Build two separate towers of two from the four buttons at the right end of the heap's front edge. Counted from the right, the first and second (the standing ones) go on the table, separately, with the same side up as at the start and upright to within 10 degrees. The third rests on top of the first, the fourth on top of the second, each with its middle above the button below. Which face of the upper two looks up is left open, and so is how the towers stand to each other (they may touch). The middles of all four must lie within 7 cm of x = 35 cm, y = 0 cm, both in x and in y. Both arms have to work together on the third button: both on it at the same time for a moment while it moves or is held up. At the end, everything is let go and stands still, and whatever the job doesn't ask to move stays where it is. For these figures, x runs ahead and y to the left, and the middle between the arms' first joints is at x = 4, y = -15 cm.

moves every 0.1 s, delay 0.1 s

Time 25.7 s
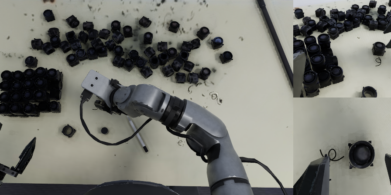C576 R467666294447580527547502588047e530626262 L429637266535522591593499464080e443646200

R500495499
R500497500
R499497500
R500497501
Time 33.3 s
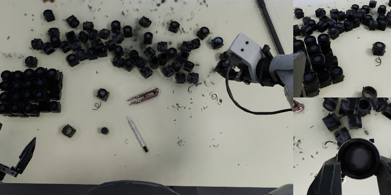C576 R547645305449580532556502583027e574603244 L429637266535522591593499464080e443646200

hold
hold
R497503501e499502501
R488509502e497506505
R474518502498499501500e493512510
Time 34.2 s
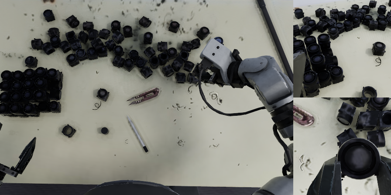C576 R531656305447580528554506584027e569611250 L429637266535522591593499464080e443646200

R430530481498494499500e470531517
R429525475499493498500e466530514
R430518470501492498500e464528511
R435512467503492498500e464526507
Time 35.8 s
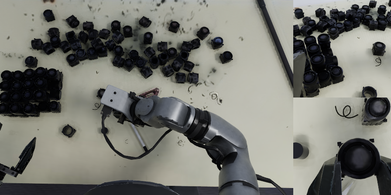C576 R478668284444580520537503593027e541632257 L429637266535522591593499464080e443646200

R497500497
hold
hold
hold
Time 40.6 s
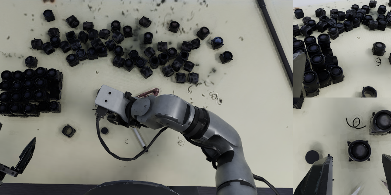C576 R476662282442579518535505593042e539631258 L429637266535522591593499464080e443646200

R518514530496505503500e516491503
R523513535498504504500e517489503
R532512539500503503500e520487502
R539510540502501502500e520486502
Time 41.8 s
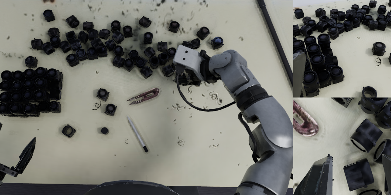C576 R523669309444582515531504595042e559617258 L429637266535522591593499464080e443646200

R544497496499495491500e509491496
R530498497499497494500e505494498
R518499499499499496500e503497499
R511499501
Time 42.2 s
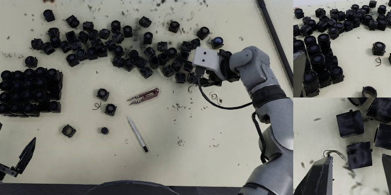C576 R535668307450586510524503597042e561614257 L429637266535522591593499464080e443646200

R509499502
R507498503
R506498503
R506498503
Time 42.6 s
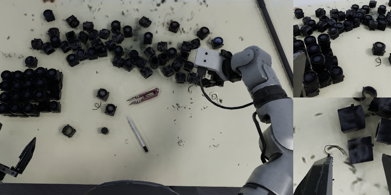C576 R536668307451587509524504597042e561614257 L429637266535522591593499464080e443646200

R504499502
R503499501
R503499501
hold
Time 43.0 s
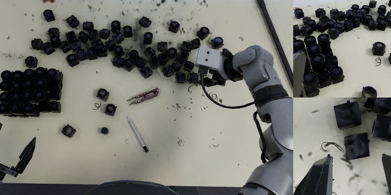C576 R537668307451587510525503597042e561614257 L429637266535522591593499464080e443646200

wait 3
R498506500500500500506
R497512500500500500506
R497512500
R497514499
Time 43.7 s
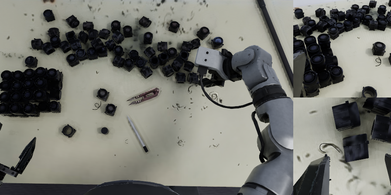C576 R537669308451587510525503597047e560615258 L429637266535522591593499464080e443646200

R496517499
R495519499
R497519499
R498519499
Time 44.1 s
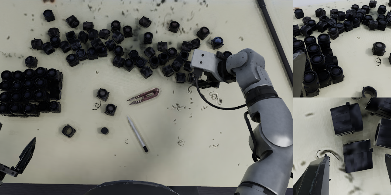C576 R535674308451586510525503597047e557617259 L429637266535522591593499464080e443646200

R499515498
R500512498
R500510498
R500509497
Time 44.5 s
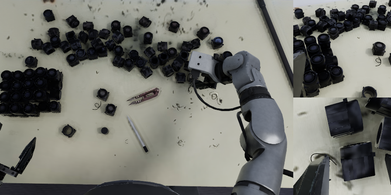C576 R534677309451587511525502597047e554620260 L429637266535522591593499464080e443646200

R501506497
R501505496499500499473
R500505496499500499473
R500505496499500499485
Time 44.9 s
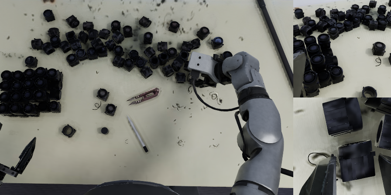C576 R534678309452587511526502597031e553620260 L429637266535522591593499464080e443646200

R500504496499499500495
R500503497499499500495
R500503497499500500495
R500497497499500500505
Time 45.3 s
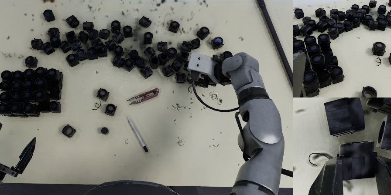C576 R534679309452587511525501597025e554620259 L429637266535522591593499464080e443646200

R501491497
R501479495
R500468496
R499466496
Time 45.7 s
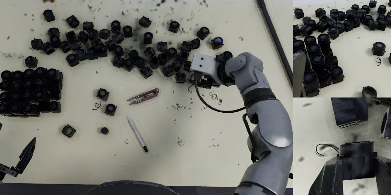C576 R537675307453588510526503597025e558618258 L429637266535522591593499464080e443646200

R496468497
R495478499
R495486502
R495491504
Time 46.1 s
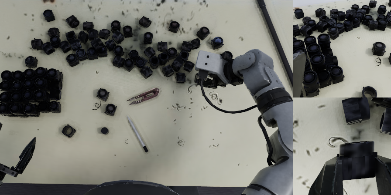C576 R537668304453588509525504597025e564612255 L429637266535522591593499464080e443646200

R497491506
R497491506
R497492506
R498494504
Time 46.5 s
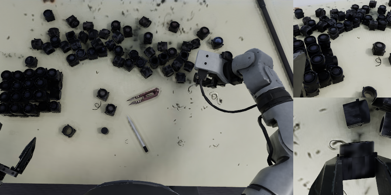C576 R537667305453588509525503597025e564612255 L429637266535522591593499464080e443646200

R499496503
R500498502
hold
hold
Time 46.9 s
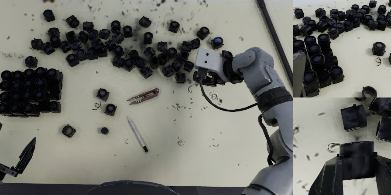C576 R536666305452587510525502597025e564612255 L429637266535522591593499464080e443646200

hold
hold
R496500501499502502500e499501501
R485499503497507507500e496504502
R471497506494514515500e493509504
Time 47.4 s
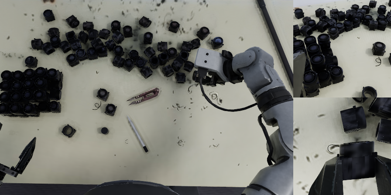C576 R535666306450586511526503597025e563613256 L429637266535522591593499464080e443646200

R459495506489521523500e490513504
R450494502482525529500e487517504
R445492497475527533500e485519503
R441489490469525535500e483521502
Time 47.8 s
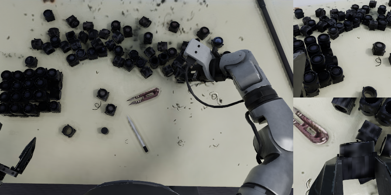C576 R520664308431571514545526586025e559617257 L429637266535522591593499464080e443646200

R441484483464521535500e482521501
R443479477462514534500e482520500
R449474474463509532500e483517499
R458473473468504528500e486515498
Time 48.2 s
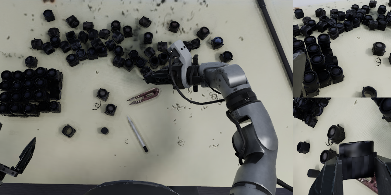C576 R500659303409541510540575553025e553624258 L429637266535522591593499464080e443646200

R468474476474500523500e490512497
R479481482483498516500e493508498
R490490489491498508500e496504499
R496497494497499503500
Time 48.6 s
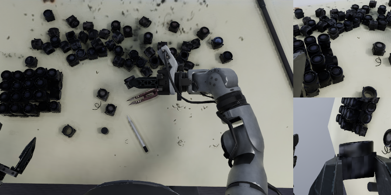C576 R490652298402519505519594530025e549628258 L429637266535522591593499464080e443646200

R497500495
R496500495
R496499495
R496499495
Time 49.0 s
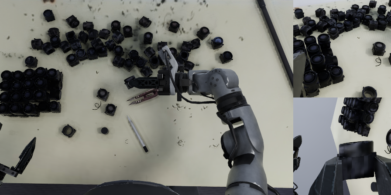C576 R490651298402518506518594528025e549628257 L429637266535522591593499464080e443646200

R497500495
R498501497
R499501498
hold
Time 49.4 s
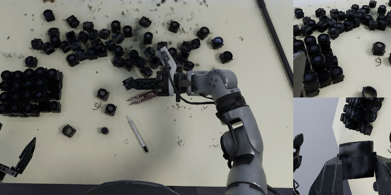C576 R489651297401517504517594528025e549629257 L429637266535522591593499464080e443646200

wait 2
L501501502e500500501
L504503506500502499500e499501503
L510506513500505499500e498503508
L516509520500507498500e497504512
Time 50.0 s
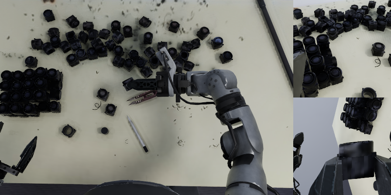C576 R489651296401517504517594528025e549629257 L430638268537522590593498462080e443646201

L521511526499509499500e496505515
L528512530499511499500e496505518
L534513533499513500500e496505521
L541514534499515501500e497505523
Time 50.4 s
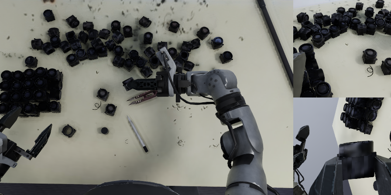C576 R489651296401517504517594528025e549629257 L438641276547521586588496452080e443648206

L547513533499517503500e497505525
L551513530499517505500e497504525
L554512527500517507500e498503525
L556511523500518508500e499502525
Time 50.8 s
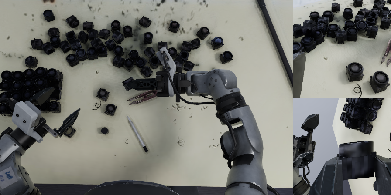C576 R489651296401517504517594528025e549629257 L454646287562523575577498437080e442650215

L555509518501518508500e499501525
L552509513502516509500e500500522
L548508509503515509500e500500519
L543506506504514509500e501499518
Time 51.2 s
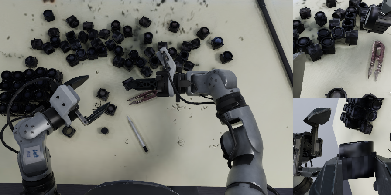C576 R489651296401517504517594528025e549629257 L473649293573529562563506423080e442650222

L535504504504511508500e501499515
L527503502503508506500e501499512
L518501501503506504500e500499508
L509499501502503502500e500499505
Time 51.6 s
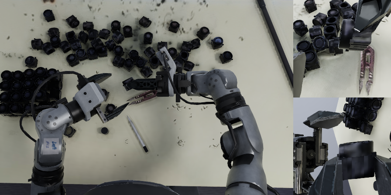C576 R489651296401517504517594528025e549629257 L484652293578534553552512416080e442650227

L504497502502502501500
L502495503
L502495503
L503495502
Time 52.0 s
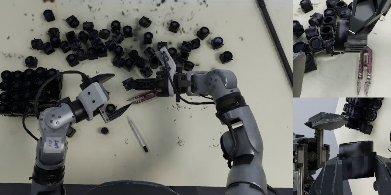C576 R489651296401517504517594528025e549629257 L485652293578534552551513415080e442650227

L503496502
L502497501
L501498501
hold
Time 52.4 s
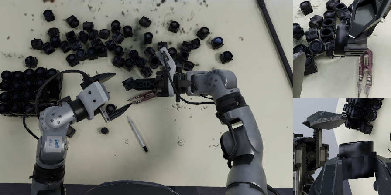C576 R489651296401517504517594528025e549629257 L485651294578534552550514415080e442650228

hold
hold
hold
L504502504501500500484
L507504507500500500484
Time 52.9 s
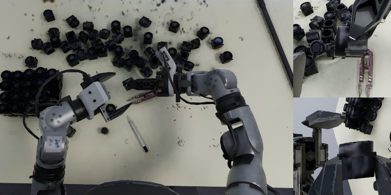C576 R489651296401517504517594528025e549629257 L485651294578534552550514415080e442650228

L508505507499499500492
L507506506499499500485
L506506505499499500486
L505506504499500500493
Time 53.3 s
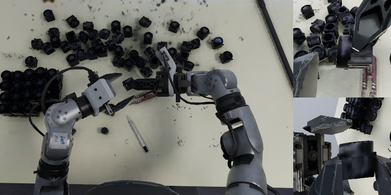C576 R489651296401517504517594528025e549629257 L488652296578534553550516415055e444650230

L505504504
L504503503
L504503503499500499493
L504503503499500499493
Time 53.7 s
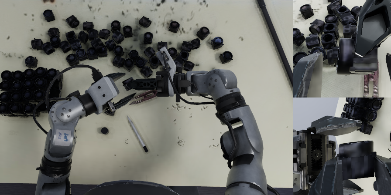C576 R489651296401517504517594528025e549629257 L490653298578534552550516415050e445650231

L504503503
L502502502500500500475
L501502501500500500475
L501501501500500500487
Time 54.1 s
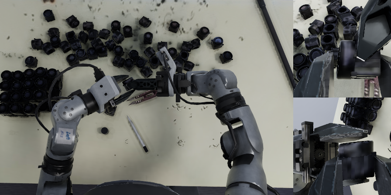C576 R489651296401517504517594528025e549629257 L490654298578534552550515415031e445650232

L500501501499499500493
L500501501499499499493
L500501501499499499493
hold
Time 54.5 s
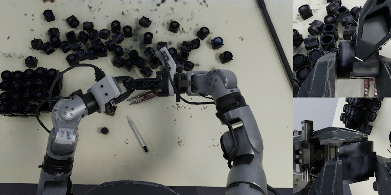C576 R489651297402517504517594528025e549629257 L491654298578534552550515415028e445650232

hold
hold
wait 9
R499499499500500500540
R499499499500500500540
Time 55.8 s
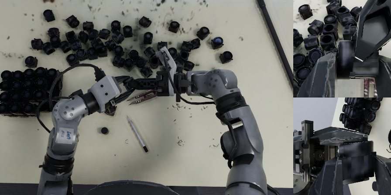C576 R489651296401517504517594528032e549629257 L490654299578534553551515415028e446650232

R501500502500501500528 L502499498501502500494
R503502503500502499509 L502499497501502500494
R503502503 L502499498501502500494
R502501502 L501500498500501501504
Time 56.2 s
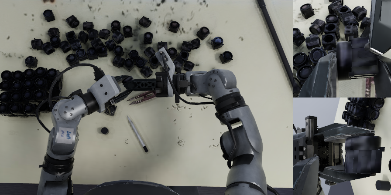C576 R489651296401516503517595528065e549629257 L490654299578534553551515415027e446650232

hold
hold
hold
hold
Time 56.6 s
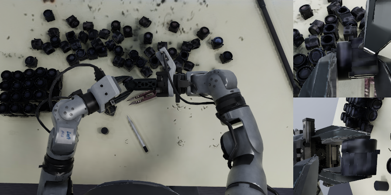C576 R489651296402517504517594528066e549629257 L491654298578534552550515415027e445650232

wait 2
L495504502497498501500e498499502
L481514506490495505500e493495507
L465523510482490509500e487491513
L452527512477485511500e484487516
L449523510478482510500e485487514
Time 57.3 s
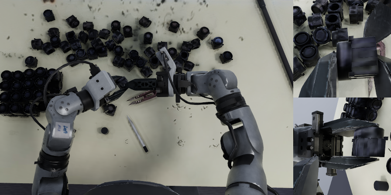C576 R489651296402517504517594528066e549629257 L483659300572547551554508417027e443648235

L460515506484485506500e490490510
L478507503492491503500e495495505
L490502503497496501500
L495499503
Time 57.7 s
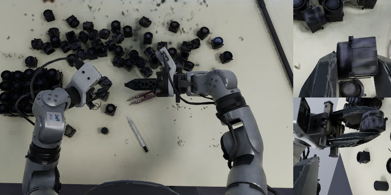C576 R489651296402517504517594528066e549629257 L472665302560561551565499424027e439645238

L496498503
L497498503
L497498503
L497499502
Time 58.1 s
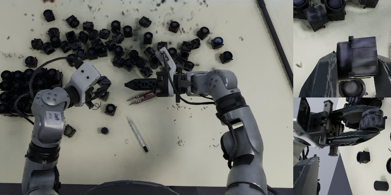C576 R489651296402517504517594528066e549629257 L472664302559562551566499425027e439645238

L498499502
L498499501
hold
hold
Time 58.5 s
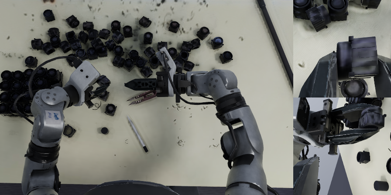C576 R489651296402517504517594528066e549629257 L471664302559562552566500425027e439645238

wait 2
R500501500e499499501
R500503501500500498500e499500501
R499506501501500496500e499500500
R499509501502501493500e500501499
R499511502503502491500e501502499
R499510502503502491500e501502498
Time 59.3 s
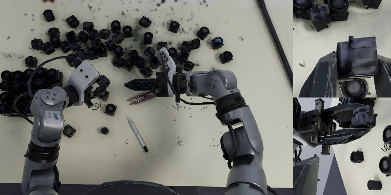C576 R489653297402521505522593528066e549629257 L471664302559562552566500425027e439645238

R501512504504503489500e501503498
R503513505505504487500e502503497
R503513506505505486500e502504496
R505513507506505485500e502504497
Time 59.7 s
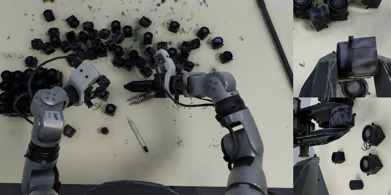C576 R490658298407537510538587531066e550630256 L471664302559562552566500425027e439645238

R507513508506506484500e502504496
R509512508506507483500e502504496
R511511510507508483500e502504495
R514510510507508483500e502504495
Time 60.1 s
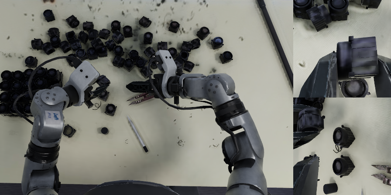C576 R493663300418554520558575533066e550631254 L471664302559562552566500425027e439645238

R517508511507509482500e502504495
R519506511507510482500e502504495
R521504510508510482500e503504495
R523502509508511482500e503504495
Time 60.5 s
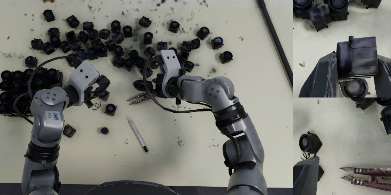C576 R499667303435569532576557530066e551633253 L471664302559562552566500425027e439645238

R525499509507511482500e502504495
R525497508507512483500e501504495
R526496507506511484500e501504495
R525495504506511485500e502504495
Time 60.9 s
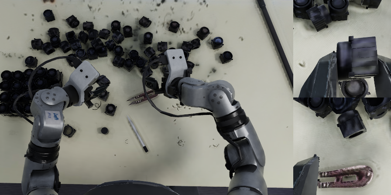C576 R508667305458578545591536522066e552634251 L471664302559562552566500425027e439645238

R526493504506511485500e502503496
R525492502506510486500e502503495
R525492502505510487500e501503496
R523492500504510488500e501503496
